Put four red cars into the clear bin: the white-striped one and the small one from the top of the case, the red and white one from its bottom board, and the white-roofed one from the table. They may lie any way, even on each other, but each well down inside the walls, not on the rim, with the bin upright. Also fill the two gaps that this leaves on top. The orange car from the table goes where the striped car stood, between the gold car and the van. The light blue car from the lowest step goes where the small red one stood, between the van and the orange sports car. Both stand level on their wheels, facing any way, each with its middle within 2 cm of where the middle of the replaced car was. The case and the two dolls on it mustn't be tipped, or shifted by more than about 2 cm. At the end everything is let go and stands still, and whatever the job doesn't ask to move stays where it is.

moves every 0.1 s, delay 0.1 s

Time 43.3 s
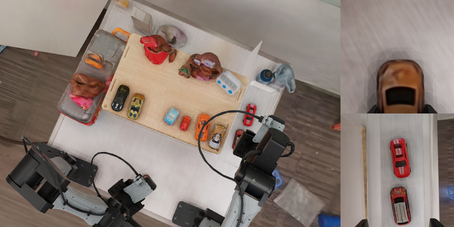C586 R559844257511588545591510460038 L481890220542583537564502423028

L499499500
L500499500
hold
L500500500
L505476499500498499490
L510453498499497498490
L522433499496494492490
L531425503494492488490
L526427515497491489490
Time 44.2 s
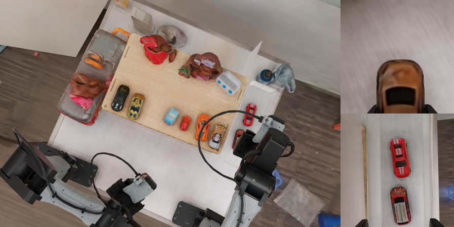C586 R559844257511588545591510460038 L481877222539583540566505425028

L523429522499492490490
L521429527501492490490
L519428531501492490490
L517429534502492491490
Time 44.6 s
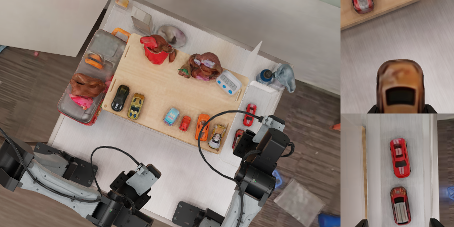C586 R559844257511588545591510460038 L486856230539582543575500434028

L515429536502493491490
L513431539503493491490
L510432541503493492490
L509434545503492493490
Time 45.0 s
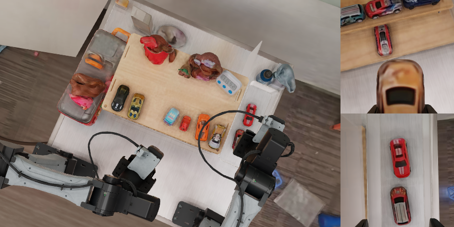C586 R559844257511588545591510460038 L489834245538579549583495444028

L509437546503492494490
L510446550503492496490
L510454552502492498490
L510479547499492501490
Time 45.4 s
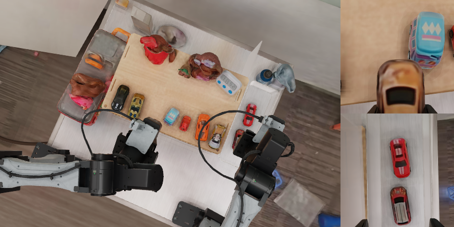C586 R559844257511588545591510460038 L491817260536575555589490455028

L509500538496493502490
L510512528495495503490
L510515515496498503490
L507516506497500505490
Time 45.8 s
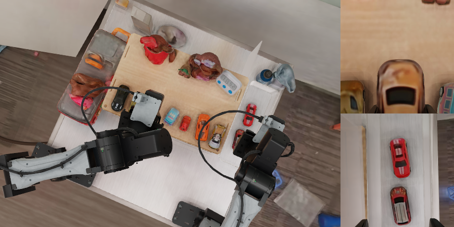C586 R559844257511588545591510460038 L492817273527578556593492465028

L505517502498501505490
L504517502498501505490
L504514502498500505490
L505511502499500504490
